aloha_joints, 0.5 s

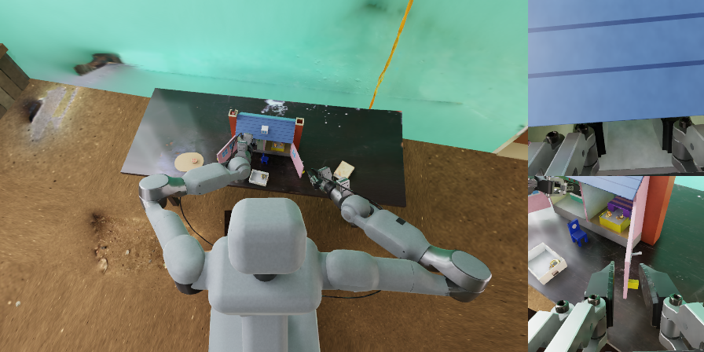R joints 33 -5 -87 135 81 -11 16, 455 -201 191, 78 38 -50, 44 -90 0, 23. L joints -8 -58 67 -88 -92 -1 -46, 712 65 87, 87 -13 -47, -15 -99 -1, 30. Camera -142 7 1274, 47 -1 -88, 0 -100 1
[-0.148, -1.009, 1.174, -1.532, -1.606, -0.016, -0.811, 0.30, 0.570, -0.089, -1.521, 2.358, 1.415, -0.196, 0.278, 0.23]

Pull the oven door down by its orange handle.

[-0.144, -1.012, 1.176, -1.530, -1.602, -0.019, -0.806, 0.15, 0.570, -0.089, -1.521, 2.358, 1.415, -0.196, 0.278, 0.23]
